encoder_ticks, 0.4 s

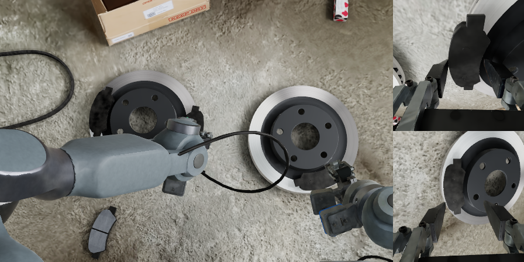R joints -106 47 19 120 -54 -27 -41, 206 -287 122, 36 -1 -93, 93 1 36, 54. L joints -2 -82 101 -76 60 -6 37, 405 -51 42, 29 -18 -94, 51 86 -1, 48. Camera 135 28 1331, 20 -7 -98, -31 -95 0
840,2579,2262,3408,1438,1738,1582,54,2024,1113,3195,1185,2735,1982,2464,48

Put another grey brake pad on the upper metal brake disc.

840,2579,2262,3408,1438,1738,1582,54,2065,1067,3154,1193,2769,1950,2638,63
